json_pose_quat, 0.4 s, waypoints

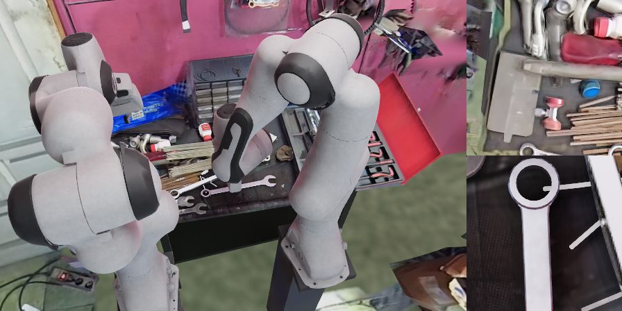R 243 -56 92, -2 2 -100, 100 -5 -2, 42. L 330 258 322, -1 -3 -100, 5 -100 3, 78. Camera -516 121 1202, 59 -15 -79, -25 -97 0
{"right": {"position": [0.243, -0.056, 0.092], "rotation": [0.014, -0.723, -0.691, 0.002], "gripper": 0.042}, "left": {"position": [0.330, 0.258, 0.322], "rotation": [0.015, 1.000, 0.026, -0.006], "gripper": 0.078}}

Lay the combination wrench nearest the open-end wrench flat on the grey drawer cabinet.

{"right": {"position": [0.238, -0.036, 0.021], "rotation": [0.016, -0.714, -0.700, 0.005]}}
